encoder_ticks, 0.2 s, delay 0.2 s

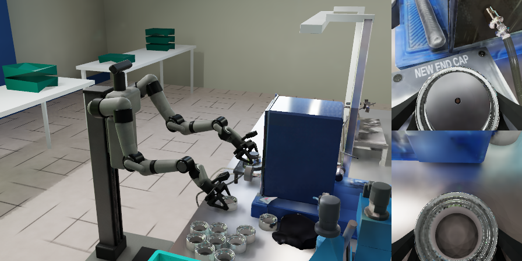R joints -8 6 12 -99 1 52 -10, 674 -299 17, 81 -4 -58, -6 -100 -1, 67. L joints -28 -16 -9 -76 -4 52 -6, 737 -17 107, 76 -29 -58, -36 -93 0, 67. Torso joints 600. Base. Camera 964 -1669 855, -28 90 -34, 95 30 0
1954,2112,2184,925,2065,2635,1940,67,1733,1868,1944,1179,2008,2643,1979,67,600,0,0,2048

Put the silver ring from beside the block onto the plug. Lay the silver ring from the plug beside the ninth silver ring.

1941,2112,2184,889,2065,2689,1940,54,1716,1864,1948,1180,2008,2668,1979,55,600,0,0,2048
